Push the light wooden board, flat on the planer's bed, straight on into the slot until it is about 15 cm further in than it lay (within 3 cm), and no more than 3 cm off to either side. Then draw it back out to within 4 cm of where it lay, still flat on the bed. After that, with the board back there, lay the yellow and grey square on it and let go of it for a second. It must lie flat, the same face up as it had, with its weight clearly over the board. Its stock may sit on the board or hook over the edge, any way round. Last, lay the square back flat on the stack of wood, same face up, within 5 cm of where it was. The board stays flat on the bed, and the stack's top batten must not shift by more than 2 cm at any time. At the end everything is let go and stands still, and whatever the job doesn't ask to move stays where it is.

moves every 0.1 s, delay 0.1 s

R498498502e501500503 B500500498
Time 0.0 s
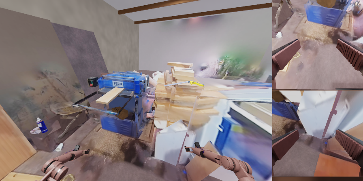C523 R610687385498568574600500502082e615632259 L389691381500570571600499501081e384631256 E500523

R497492510500498501500e505499511 L500501498
R490483519500495502500e509497522 L499501498
R486473527499493502500e513494532
R483463533499492501500e516489542
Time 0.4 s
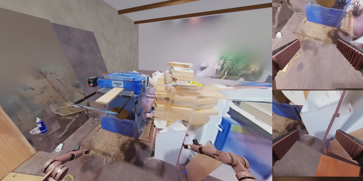C523 R605681391491568573600503509082e618629268 L389691381501570571600499501081e384631256 E500523

R482452537500491501500e519484549
R483443537499489500500e521477554
R487434535498488499500e522468558
R492425532499489498500e524460559
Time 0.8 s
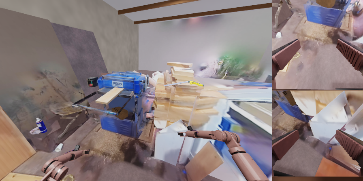C523 R597663404481570569597505522082e625622285 L389691381500570571600499501081e384631256 E500523

R499418525499490497500e525451556
R508411516498491495500e525442552
R516406507497493494500e525435546
R523404497497495494500e525430537
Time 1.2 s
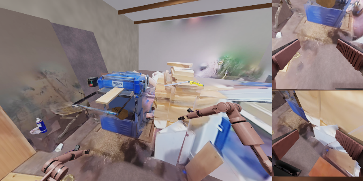C523 R597629412475574562593501537082e635601307 L389691381500570571600499501081e384631256 E500523

R531403487498496494500e526428525
R536405476498498495500e526428515
R539410466497500495500e525430505
R540417459497500496500e524434496
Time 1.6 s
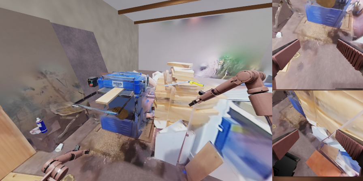C523 R612587401479581555591495542082e646569317 L389691381501570571600499501081e384631256 E500523

R539425453498501498500e523442488
R537435450498502499500e522450483
R534446450498502499500e519458480
R528457454499502500500e516467480
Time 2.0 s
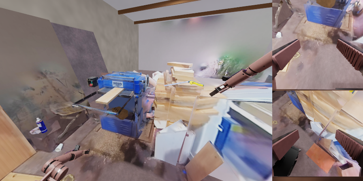C523 R625563383482583552591495540082e654549313 L389691381501570571600499501081e384631256 E500523

R522467461499502500500e513475482
R516477470e509482486
R509486482e506491491
R504495493e503497496
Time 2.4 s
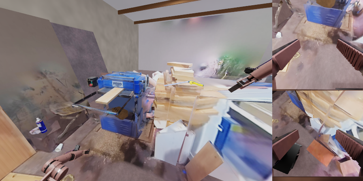C523 R633551369483584551592495538082e659539307 L389691381501570571600499501081e384631256 E500523

R501498498
hold
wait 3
L501496503500498498500e501500502
L501484510502494494500e504500507
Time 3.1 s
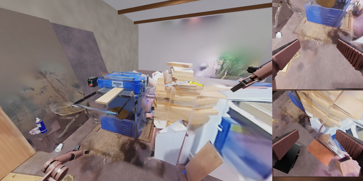C523 R634550368483584551592495538082e659539306 L389691381500571571600498502081e385631257 E500523

L502468519503489488500e508500513
L504453526504484481500e511500520
L506439530506481476500e514498525
L508430529507480473500e516497528
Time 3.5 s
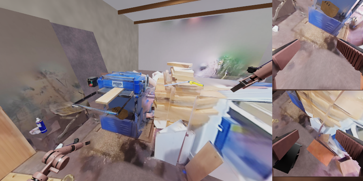C523 R634550368483584551592495538082e660539306 L390672390502566575593471524081e389631264 E500523

L511425526506480469500e518495530
L514422520506481467500e520493532
L515421515506483466500e520491531
L516426509505485467500e519490530
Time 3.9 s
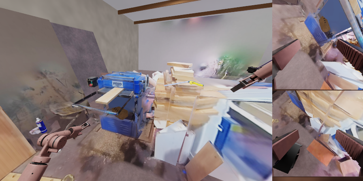C523 R634550368483584551592495538082e660539306 L396641399509557581558430543081e396628276 E500523

L516431503504488469500e518489527
L516440499504491473500e516489523
L513450497503493478500e514490519
L510464496502496484500e510492515
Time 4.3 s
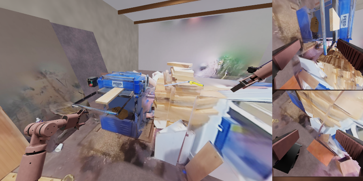C523 R634550368483584551592495538082e660539306 L402616398518548586518413545081e403624285 E500523

L506478497501498490500e506495509
L502491499501500496500e502498503
L500498500
hold
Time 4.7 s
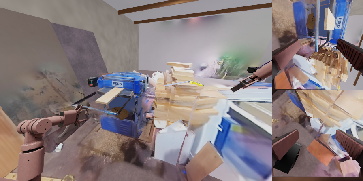C523 R634550368483584551592495538082e660539306 L403610398521545587510411544081e405622289 E500523

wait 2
B505501500
B510502499
B514503498
B518505498
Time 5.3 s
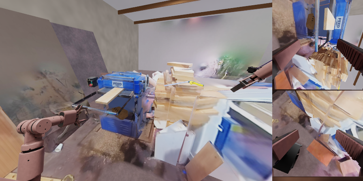C523 R634550368483584551592495538082e659539306 L403610398521545587510411544081e405622289 E500523

B518505498
B519505497
B519505497
B519505497
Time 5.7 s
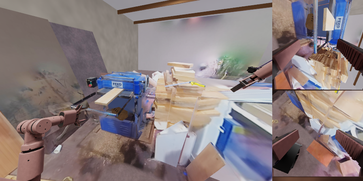C523 R634550368483584551592495538082e659539306 L403610398521545587510411544081e405622288 E500523

B519505497
B519506497
B518506497
B518506498
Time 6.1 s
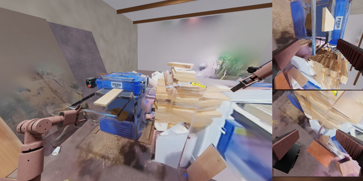C523 R634550368483584551592495538082e660539306 L403610398521545587510411544081e405622288 E500523

B518505498
B519505497
B519505497
B519505497
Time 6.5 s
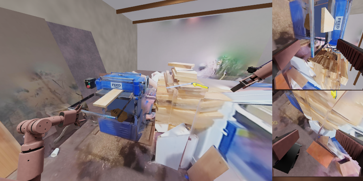C523 R634550368483584551592495538082e659539306 L403610398521545587510411544081e405622288 E500523

B519505497
B519505497
B519505497
B519505498
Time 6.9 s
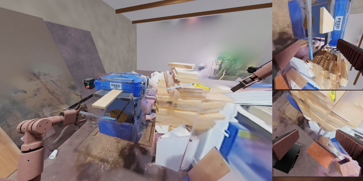C523 R634550368483584551592495538082e660539306 L403610398521545587510411544081e405622288 E500523

B519505498
B519505497
B518506497
B518506497
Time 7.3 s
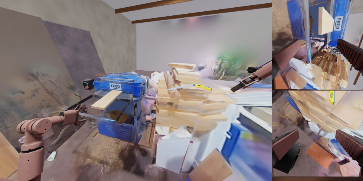C523 R634550368483584551592495538082e659539306 L403610398521545587510411544081e405622288 E500523

B518506497
B519505498
B519505498
B519505497
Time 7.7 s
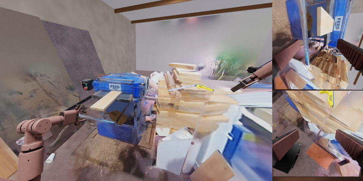C523 R634550368483584551592495538082e660539306 L403610398521545587510411544081e405622288 E500523

B519505497
B519505497
B519505497
B519505498
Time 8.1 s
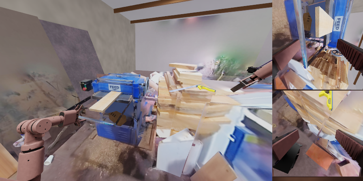C523 R634550368483584551592495538082e660539306 L403610398521545587510411544081e405622288 E500523

B518505498
B518505497
B518505497
B518506497
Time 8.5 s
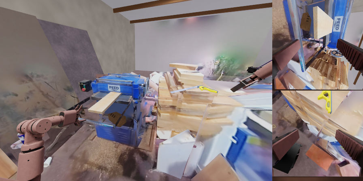C523 R634550368483584551592495538082e659539306 L403610398521545587510411544081e405622288 E500523

B519506497
B519506497
B519505498
B519505498
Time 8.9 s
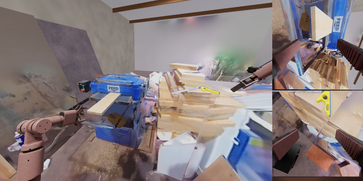C523 R634550368483584551592495538082e660539306 L403610398521545587510411544081e405622288 E500523

B519505497
B519505497
B519505497
B518505497
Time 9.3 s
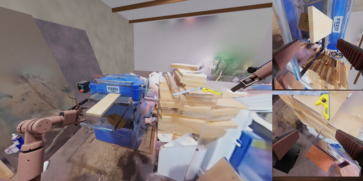C523 R634550368483584551592495538082e660539306 L403610398521545587510411544081e405622288 E500523

B518505497
B518505498
B519505498
B519506497
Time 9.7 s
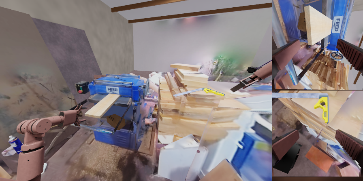C523 R634550368483584551592495538082e660539306 L403610398521545587510411544081e405622288 E500523

B519506497
B519506497
B519505497
B519505497
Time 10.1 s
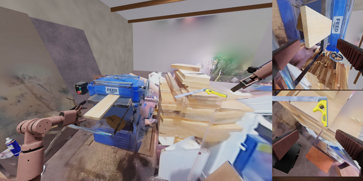C523 R634550368483584551592495538082e660539306 L403610398521545587510411544081e405622288 E500523

B519505498
B518505498
B518505497
B518505497
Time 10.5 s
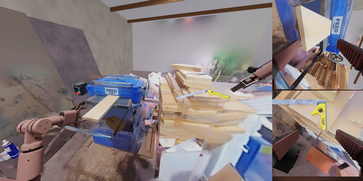C523 R634550368483584551592495538082e660539306 L403610398521545587510411544081e405622288 E500523

B519505497
B519505497
B514504498
B509503499
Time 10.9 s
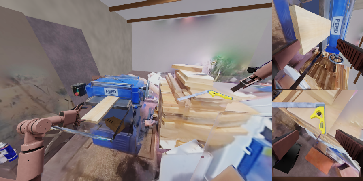C523 R634550368483584551592495538082e660539305 L403610398521545587510411544081e405622288 E500523

B504502500
hold
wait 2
L501508503e500502496
L501525509e497507485
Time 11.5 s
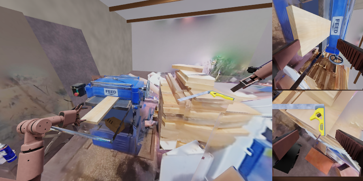C523 R634550368483584551592495538082e660539306 L403610398521544587510410543081e404623287 E500523

L501541511e493511477
L500537507e494509480
L499519501e497504491
L499504500
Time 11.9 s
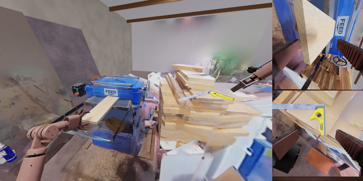C523 R634550368483584551592495538082e660539306 L403623402521545587510410544081e403626281 E500523

hold
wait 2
L500506501
L500512503499499500500
L500511502
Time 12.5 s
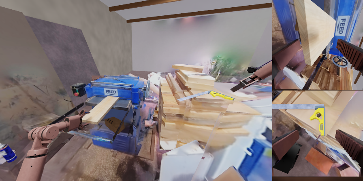C523 R634550368483584551592495538082e660539306 L404624402521545587509411544081e403626280 E500523

L501509503
L501510505
L501510506
L501509507
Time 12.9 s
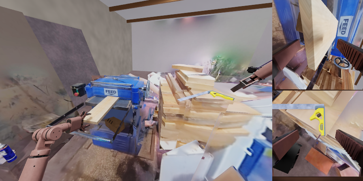C523 R634550368483584551592495538082e660539306 L404629404520545587509411544081e403626279 E500523

L501505504500500500460
L500501501500500500460
L500500500500500500460
L500500500500500500460
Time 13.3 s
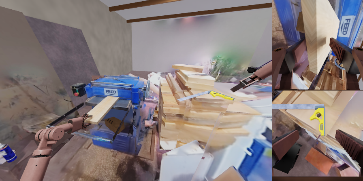C523 R634550368483584551592495538082e660539306 L404631405520546587509411545047e403626279 E500523

L500499500500500500460
L500500500500500500461
L500500500500500500461
L501498505
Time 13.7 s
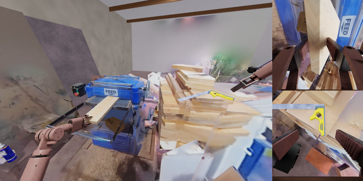C523 R634550368483584551592495538082e660539306 L404631405520546586510411545040e403626279 E500523

L502496510
L503497513
L504498514
L504499514
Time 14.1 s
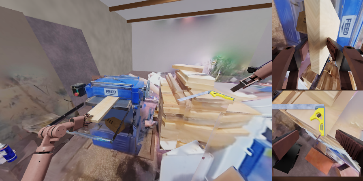C523 R634550368483584551592495538082e660539306 L405631409520546586510411545040e403625282 E500523

L502499509
L502499508
L503500512
L503499514
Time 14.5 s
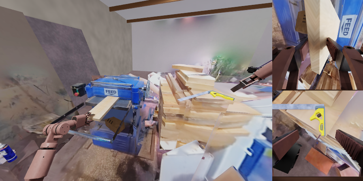C523 R634550368483584551592495538082e660539306 L406631413520546586510411545040e403624286 E500523

L503499512
L503499511
L503499513
L503498514
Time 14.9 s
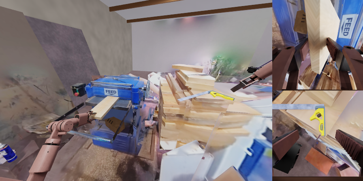C523 R634550368483584551592495538082e660539306 L407631419520546586510411545040e403622289 E500523

L503499512
L503499512
L503499513
L503499514
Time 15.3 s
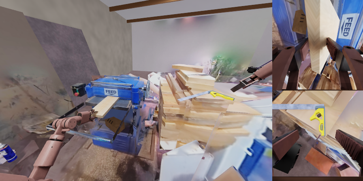C523 R634550368483584551592495538082e660539306 L408631424520546586510411545039e403620293 E500523

L503499511
L503499511
L503499512
L503499512
